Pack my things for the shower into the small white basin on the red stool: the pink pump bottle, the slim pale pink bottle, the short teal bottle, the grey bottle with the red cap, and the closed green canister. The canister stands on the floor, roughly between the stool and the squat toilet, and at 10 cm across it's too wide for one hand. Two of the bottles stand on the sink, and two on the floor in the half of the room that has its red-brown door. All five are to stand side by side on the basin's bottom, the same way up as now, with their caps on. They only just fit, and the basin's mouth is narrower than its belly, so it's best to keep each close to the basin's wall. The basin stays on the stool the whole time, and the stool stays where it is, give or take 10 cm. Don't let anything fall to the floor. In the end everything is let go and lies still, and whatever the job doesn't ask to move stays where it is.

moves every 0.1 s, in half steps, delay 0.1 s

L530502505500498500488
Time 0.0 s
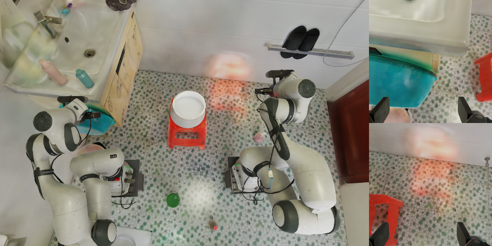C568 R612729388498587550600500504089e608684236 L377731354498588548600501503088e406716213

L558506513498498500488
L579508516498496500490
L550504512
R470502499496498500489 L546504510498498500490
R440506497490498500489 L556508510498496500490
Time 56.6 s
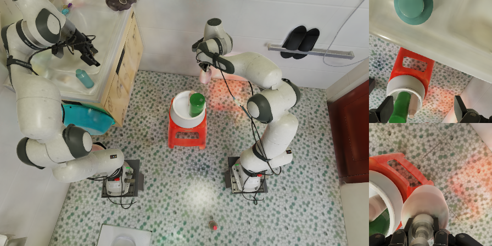C568 R534756444500600500572500570030e590668340 L393687408527596508469500595080e394655289

R447490480500488500490 L471482483502490496500
R459490484500488500490 L477486483500490498500
R449494482500486500490 L471486487500486496500
R425494471500482500490 L455478478502484496500
R449492480502488498490 L471482481502490496500
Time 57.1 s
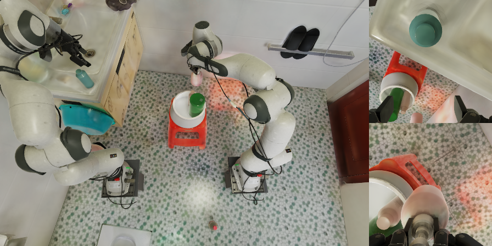C568 R517756438500600499561501579030e586669341 L383682402529595514457500590080e394655286

R459490484500488500490 L477488483500490498505
R451492482500486500490 L471488485500486496505
R425494471500482500490 L457478476502484496505
R447492478502488498490 L473482479502490496500
R459492478500490500490 L477486483502490496500
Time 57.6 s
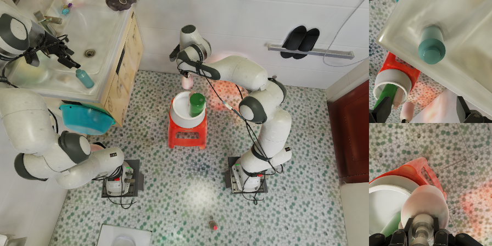C568 R504756433500600500551500586030e581672342 L376678397530594519448500585085e395655281

R453492474500486500490 L469486485502486496500
R436496461500482500490 L457480478504484496500
R453494470500488500490 L473484481502490498500
R485496473500494500490 L483492487500492498500
R501496470 L482494493500492498500
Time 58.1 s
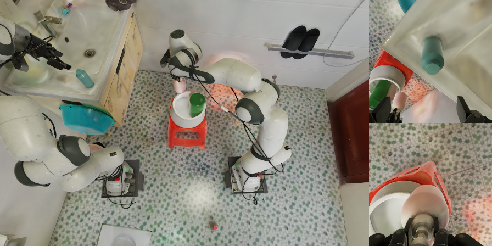C568 R494757427500600500542500591030e578672342 L369675393530592523439500579086e395656278

R498500458500496500490 L476490489502492498500
R496496464 L484488489502494498500
R499496476 L490492492
R499496482500498502490 L490494496500496498500
R499496480 L490494496
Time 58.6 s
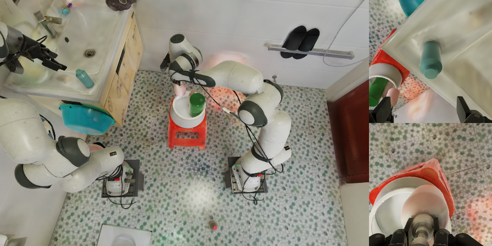C568 R494758420501600499540500591030e579670338 L365673390530592526435500576086e395656277

R499494480 L490494496502496500500
R499496480 L492494496
R497496480502498500490 L490496496500496500500
R499494486 L494500498
R498492492
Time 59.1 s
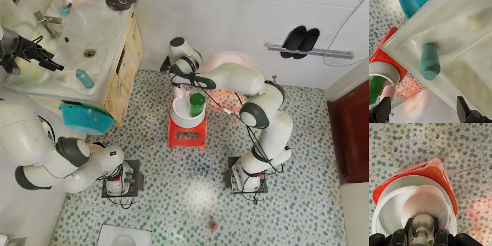C568 R494759416500600500539500592030e580668336 L363672389530591527433500574086e395656276

R500492498
R500494498
R500494498
R500494498
R500494498
R500496498
hold
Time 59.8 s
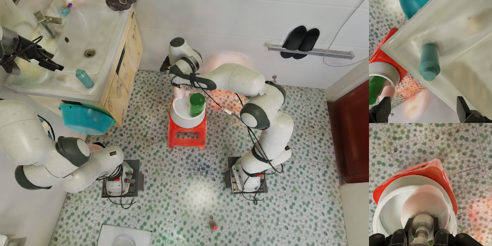C568 R494758416500600500539500592030e580667334 L363672389530592527433500574086e395656276

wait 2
R517508487 L508526510500500500495
R531518473 L515554519500500500495
R535520472498500502490 L517562521
R519524483 L517560517502498500493
R506532496 L517556515504500500493
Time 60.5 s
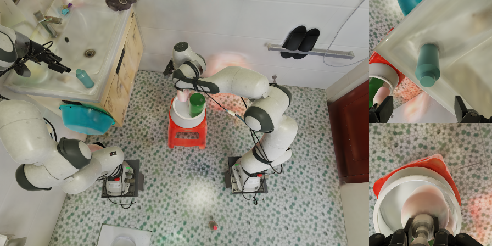C568 R500761411500600499539500592030e582665331 L365682393530592526433501574080e397657275

R502534498 L517556517502500500494
R502540500 L517558519502500500492
R500542504 L517554517502500500492
R500562504 L515546515502500500485
R498572504 L510530508502500498492
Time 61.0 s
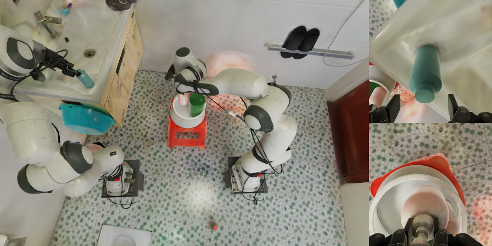C568 R500772411500600499539501592030e582666333 L370697397530592526433500574064e398657272

R500558504 L504510504502500498493
R500544504 L504504500
R498534504 L502504500
R498536502
R498532502
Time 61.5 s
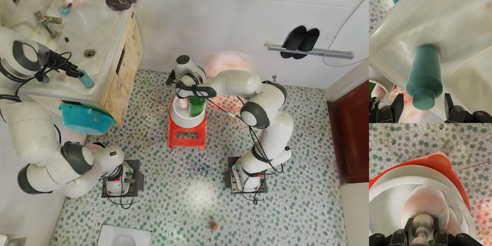C568 R500785411500600499539501592030e580668337 L370698397530591527433501574057e398657272

R500522504
R500514502
R500514502
R498516502
R498516504
